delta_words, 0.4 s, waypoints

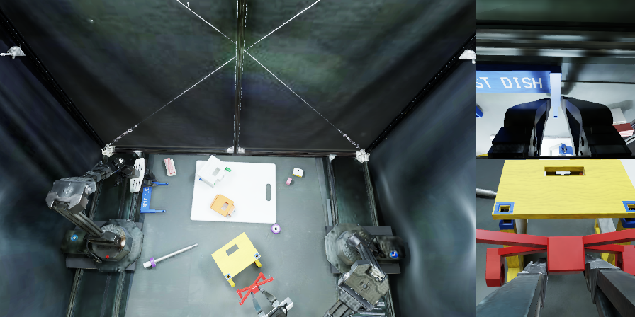R 90 1114 12, -55 24 80, 82 0 57, 22. L -335 1239 451, 43 90 -1, -1 1 100, 12. Camera 1254, 2 91 42, 100 -3 0

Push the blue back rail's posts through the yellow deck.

R right 0 tipaway 0 close 22 L right 4 up 38 away 5 tipaway 1 cw 1 tipright 1 close 12
